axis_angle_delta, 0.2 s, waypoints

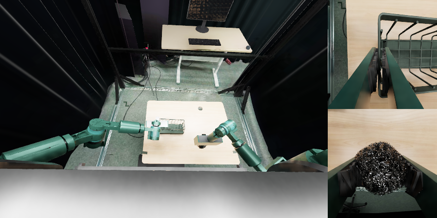R 230 -293 151, -1 0 -100, 2 -100 0, 48. L 389 35 135, 35 1 -94, 2 -100 0, 6. Base. Camera 60 1 987, 48 -2 -88, 1 -100 2

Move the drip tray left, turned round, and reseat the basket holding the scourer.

right position: 0.0 0.0 0.0; rotation: -0.52 -0.85 0.03 0.1; gripper: 4.5
left position: -0.2 -0.2 -0.3; rotation: -0.48 0.55 -0.69 0.2; gripper: 0.0
base: 0.0 0.0 0.0
